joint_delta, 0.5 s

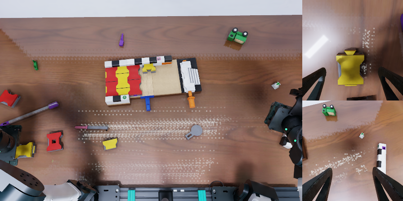R joints -18 48 45 -42 1 0, 247 -338 205, 67 -24 -70, -33 -94 1, 63. L joints 53 95 55 -38 -10 -39, 159 526 54, -1 27 -96, 100 8 1, 84. Camera 54 30 794, 35 2 -93, 0 -100 -2

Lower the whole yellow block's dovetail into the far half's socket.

R500500500500500500499 L507535473564491510499
